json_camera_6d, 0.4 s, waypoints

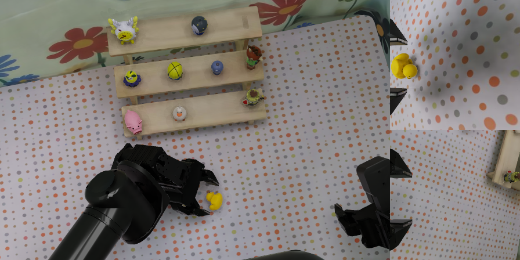R 292 135 1036, -18 -18 97, 90 -42 9, 56. L 26 137 1163, 56 39 74, 30 -92 26, 57. Camera 1196, 0 -25 -97
{"right": {"position": [0.292, 0.135, 1.036], "rotation": [-0.390, -0.890, -0.237, 0.902, -0.421, 0.094], "gripper": 0.056}, "left": {"position": [0.026, 0.137, 1.163], "rotation": [-0.777, -0.072, 0.626, 0.295, -0.919, 0.261], "gripper": 0.057}}

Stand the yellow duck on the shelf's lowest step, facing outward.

{"right": {"position": [0.292, 0.134, 1.036], "rotation": [-0.390, -0.890, -0.236, 0.902, -0.420, 0.095], "gripper": 0.056}, "left": {"position": [0.035, 0.144, 1.175], "rotation": [-0.778, -0.075, 0.624, 0.301, -0.917, 0.264], "gripper": 0.026}}
